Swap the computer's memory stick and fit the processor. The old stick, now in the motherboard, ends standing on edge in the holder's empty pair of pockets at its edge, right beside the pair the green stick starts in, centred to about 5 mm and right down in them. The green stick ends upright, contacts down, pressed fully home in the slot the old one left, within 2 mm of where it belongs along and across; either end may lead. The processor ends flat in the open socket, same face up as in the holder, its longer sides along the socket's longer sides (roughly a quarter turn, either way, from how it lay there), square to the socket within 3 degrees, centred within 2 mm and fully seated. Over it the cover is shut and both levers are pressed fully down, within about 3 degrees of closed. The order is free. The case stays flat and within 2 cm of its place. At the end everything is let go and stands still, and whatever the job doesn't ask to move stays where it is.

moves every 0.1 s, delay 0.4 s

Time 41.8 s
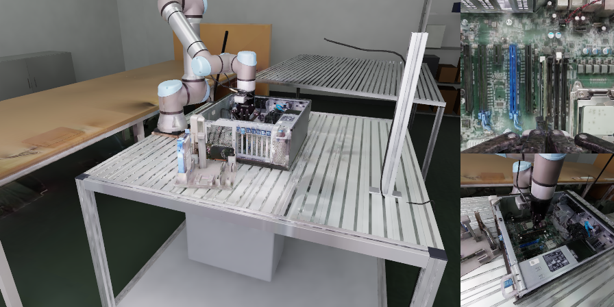C524 R518624587500600500407500537002

R490433457500493500499
R488440447499492500499
R486446440499492500499
R485450436500492500499
R485452433500492500499
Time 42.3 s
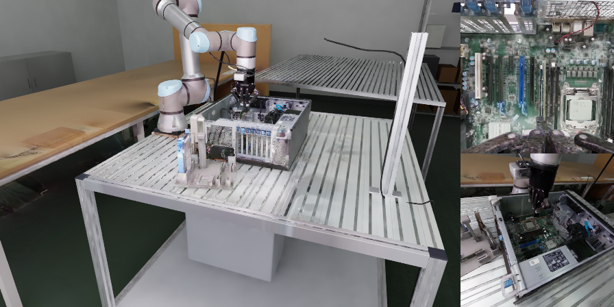C524 R517601583500600500406500535002

R484453432500492500499
R485454432500492500499
R485454432500492500499
R485454432500492500499
R485454431500491500499
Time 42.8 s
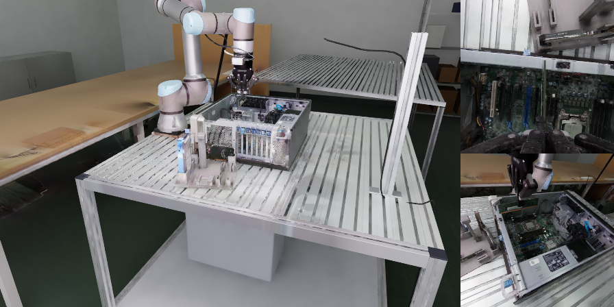C524 R513584565500600500404500527002

R484454431500491500499
R488466448500493500499
R492477465500495500499
R495487480
R498494490
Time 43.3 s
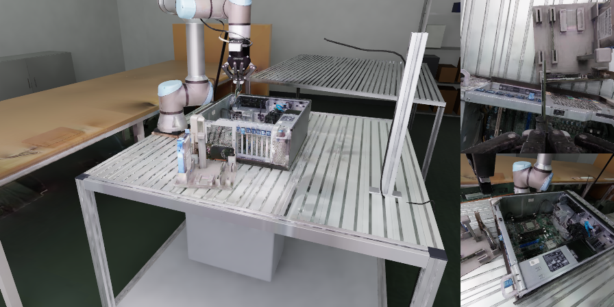C524 R509570545500600500402500519002

R499497495
R500499498
hold
hold
R500501502
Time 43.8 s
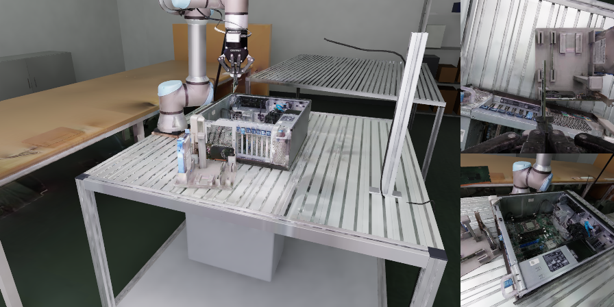C524 R506563534500600500401500514002

R500501502
R500501502
hold
hold
hold
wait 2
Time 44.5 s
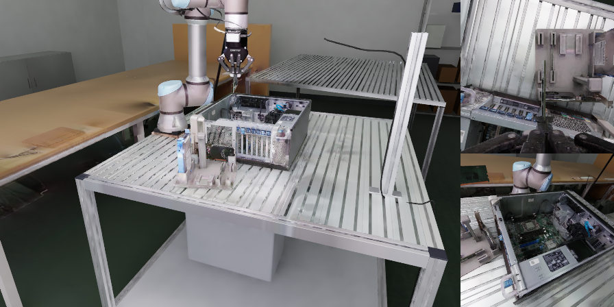C524 R506563533500600500401500513002

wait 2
R501507495
R502527484
R503557469
R501592456
R498622449
R497603459
R493617463
R489623470
